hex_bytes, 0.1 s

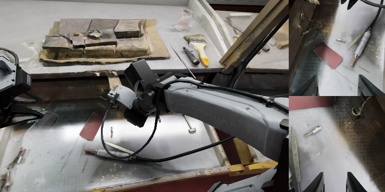R 6 485 264, -30 93 22, 40 -9 91, 26. L -233 359 203, 65 71 27, 39 -1 -92, 45. Camera 622, 8 81 58, 99 -10 0

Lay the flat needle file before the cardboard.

8217B68648257FF7CBBED800800800800800800892
